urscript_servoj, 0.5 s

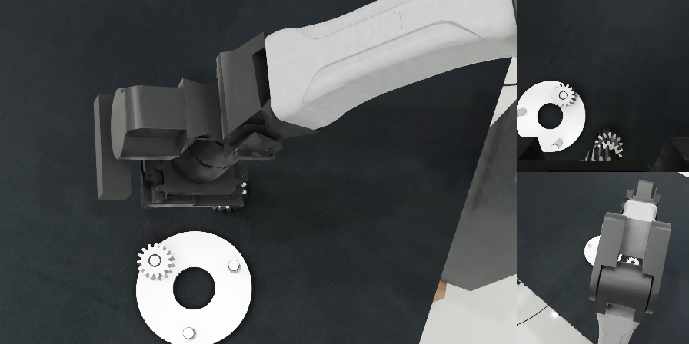R joints 25 117 76 -27 0 0, 372 175 123, 33 15 -93, 43 -90 0, 38. Camera 258 347 916, 9 -24 -97, -94 -34 0
servoj([0.4406, 2.0436, 1.3253, -0.4798, -0.0004, -0.0027])
rq_move(124)

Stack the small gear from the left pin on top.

servoj([0.4175, 2.0866, 1.2886, -0.4220, 0.0000, -0.0009])
rq_move(165)
